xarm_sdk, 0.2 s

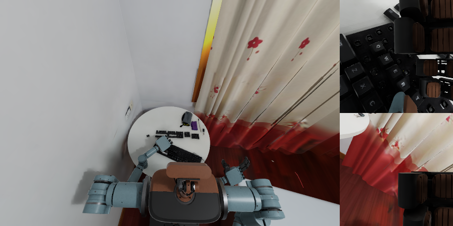R 276 -411 142, 78 1 -62, -4 100 -2, 144, tips -79 -43 124, -125 -203 92, -100 -217 87, -14 -82 62, 6 -92 53. L 449 98 29, 21 22 -95, 88 -47 8, 16, tips -71 83 99, -70 111 106, -45 115 102, -12 82 61, 8 92 54. Camera -103 67 1176, 64 1 -77, 3 -100 1
right.set_servo_cartesian([276.4, -410.7, 141.7, -177.8, 51.5, -176.2])
right.set_gripper_position(846)
right.move_thumb(-78.6, -42.5, 123.7)
right.move_index(-125.0, -203.4, 92.3)
right.move_middle(-100.4, -216.9, 86.6)
right.move_ring(-14.2, -81.8, 61.7)
right.move_little(5.5, -91.8, 52.7)
left.set_servo_cartesian([449.0, 97.6, 29.3, 175.0, -17.2, 63.4])
left.set_gripper_position(95)
left.move_thumb(-70.9, 83.0, 99.4)
left.move_index(-70.4, 110.6, 105.9)
left.move_middle(-45.4, 114.7, 102.2)
left.move_ring(-12.1, 82.3, 60.8)
left.move_little(8.3, 92.1, 54.1)

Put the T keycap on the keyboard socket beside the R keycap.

right.set_gripper_position(844)
right.move_thumb(-78.6, -42.7, 123.6)
right.move_index(-125.5, -204.1, 91.5)
right.move_middle(-100.7, -217.4, 86.0)
left.set_servo_cartesian([449.2, 97.9, 27.4, 175.0, -17.1, 63.7])
left.set_gripper_position(91)
left.move_thumb(-71.5, 82.6, 100.0)
left.move_middle(-45.3, 114.4, 102.0)
left.move_ring(-12.1, 82.3, 61.0)
left.move_little(8.3, 91.9, 53.8)
